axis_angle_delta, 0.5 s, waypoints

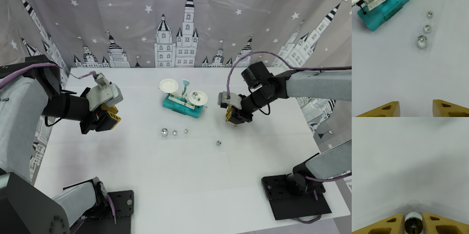R 260 -149 45, 9 40 -91, 96 -29 -3, 12. L 209 242 184, 21 -66 -72, -95 -32 1, 25. Camera -73 127 626, 51 -11 -85, -11 -99 6

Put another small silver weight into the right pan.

right position: 4.1 10.3 10.7; rotation: 0.01 -0.05 -1.00 29.8; gripper: 0.0
left position: 0.0 0.0 0.0; gripper: 2.6
